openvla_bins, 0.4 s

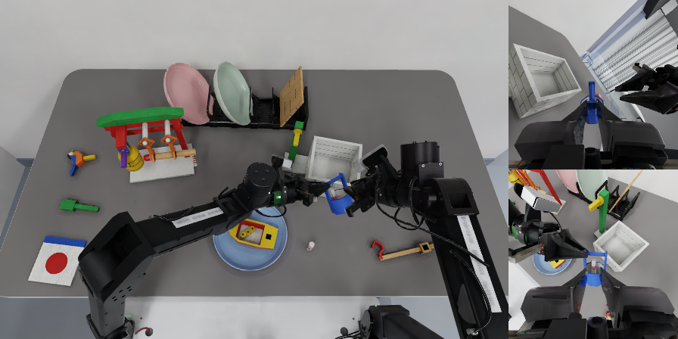R 216 40 721, -41 0 91, 80 -48 36, 22. L 163 40 770, 94 -12 32, 34 16 -93, 14. Camera 880, 1 -45 -89

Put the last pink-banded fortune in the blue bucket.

128 132 128 124 127 136 125 128 128 128 128 128 128 0
